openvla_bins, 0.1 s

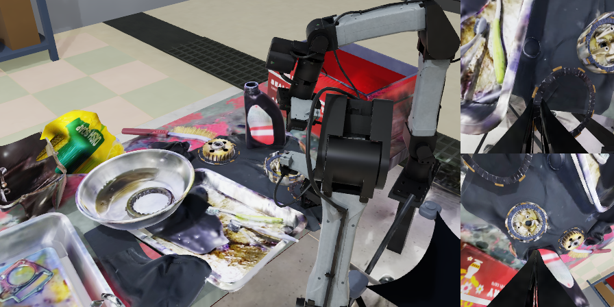R 149 -68 1136, -19 79 58, -98 -14 -14, 1. L 172 110 1022, -30 61 73, 45 -59 67, 11. Camera 741, 0 -82 -57

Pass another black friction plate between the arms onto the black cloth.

121 129 132 128 134 133 2 129 130 128 129 121 123 0
